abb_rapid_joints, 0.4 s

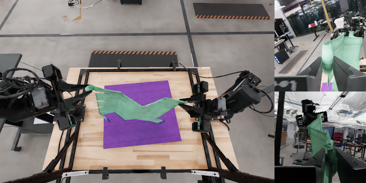R joints 40 59 60 22 44 -24, -102 -146 505, 11 95 28, 98 -15 13, 12. L joints -47 87 131 -53 -68 11, -92 156 595, 36 -93 -6, -89 -32 -33, 12. Camera -253 8 928, 42 0 -91, -1 -100 -1
T_ROB_R: MoveAbsJ [40.2,59.0,60.1,22.0,43.5,-23.8], vmax, fine, tool0;
T_ROB_R: g_MoveTo 12.0;
T_ROB_L: MoveAbsJ [-47.2,87.1,131.3,-53.1,-68.0,10.6], vmax, fine, tool0;
T_ROB_L: g_MoveTo 11.5;

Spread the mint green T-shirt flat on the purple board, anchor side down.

T_ROB_R: MoveAbsJ [45.2,59.5,63.8,16.2,46.6,-22.2], vmax, fine, tool0;
T_ROB_R: g_MoveTo 0.0;
T_ROB_L: MoveAbsJ [-49.9,87.1,127.5,-48.7,-67.4,8.7], vmax, fine, tool0;
T_ROB_L: g_MoveTo 0.0;
